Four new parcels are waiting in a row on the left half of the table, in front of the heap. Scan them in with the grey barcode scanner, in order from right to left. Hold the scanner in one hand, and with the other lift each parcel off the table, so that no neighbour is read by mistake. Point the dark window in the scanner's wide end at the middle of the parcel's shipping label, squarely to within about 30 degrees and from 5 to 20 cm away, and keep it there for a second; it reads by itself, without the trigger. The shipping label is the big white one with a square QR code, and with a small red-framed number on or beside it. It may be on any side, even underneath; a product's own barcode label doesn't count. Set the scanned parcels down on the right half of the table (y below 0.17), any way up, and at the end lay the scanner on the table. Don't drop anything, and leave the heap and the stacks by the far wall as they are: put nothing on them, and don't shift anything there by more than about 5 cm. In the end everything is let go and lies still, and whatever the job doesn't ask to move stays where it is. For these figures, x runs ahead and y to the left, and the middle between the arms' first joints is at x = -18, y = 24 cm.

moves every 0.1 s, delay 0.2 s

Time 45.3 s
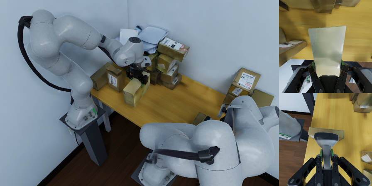C549 R603739393453583531549495587032e553631302 L498737471504600498586496449080e403611427

R499497507502503503490 L534472472487503484490
R500497502501503501490 L536471472487503483490
R500497501501503501490 L538471472487502482490
R500497501501503501490 L537473474488502483490
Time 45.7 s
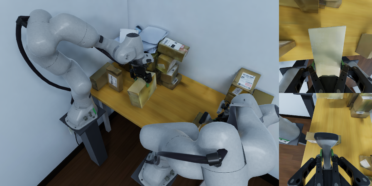C549 R601738398449580533549495587032e557632302 L507730464518598487583478449080e399612429

R500497501501503501490 L538474473488502482490
R500498501501503501490 L540474472487502482490
R500498501501503501490 L538476474488502483490
R500498501501503501490 L540479474488501483490
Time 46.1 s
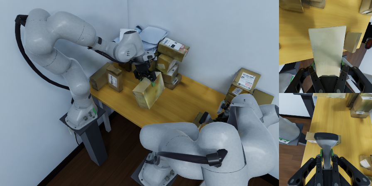C549 R601738398449580533549495587032e557632301 L517722455534590474576457451080e397611432

R500498501501503501490 L544482474488501483490
R500498501501503501490 L543487476489501484490
R500498501 L546493476488501484490
R500498501 L550497476488501484490
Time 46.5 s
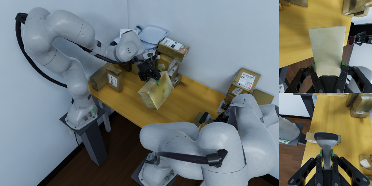C549 R601738398449579533549495587032e557633301 L525715448547581465567441454080e396611434

L549501479489500486490
L551504479489500487490
L551505479490500487490
L550506481490500487490
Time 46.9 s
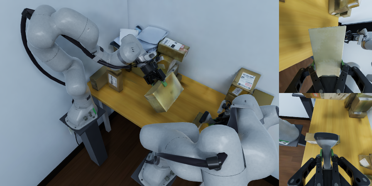C549 R601737398449579536551494586032e556634300 L536711439560565454553424462080e402610439

L539507486493499491490
L535507488493499493490
R499501499 L531505490493499493490
R499501499 L529503489493500493490
